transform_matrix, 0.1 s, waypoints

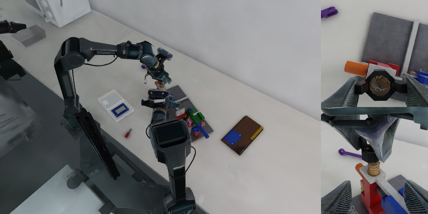R 310 50 154, 77 58 -26, 61 -79 2, 59. L 370 108 166, 37 -2 -93, -6 -100 0, 49. Camera -153 -356 907, 44 39 -81, 67 -75 0
right matrix: 0.200 0.608 0.768 0.310 0.172 -0.794 0.583 0.050 0.964 0.016 -0.264 0.154; gripper: 0.059
left matrix: 0.926 -0.063 0.373 0.370 -0.059 -0.998 -0.022 0.108 0.374 -0.002 -0.928 0.166; gripper: 0.049

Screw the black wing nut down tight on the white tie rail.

right matrix: 0.200 0.613 0.765 0.310 0.175 -0.790 0.587 0.050 0.964 0.016 -0.265 0.154; gripper: 0.060
left matrix: 0.923 -0.064 0.379 0.369 -0.057 -0.998 -0.032 0.101 0.380 0.008 -0.925 0.165; gripper: 0.008
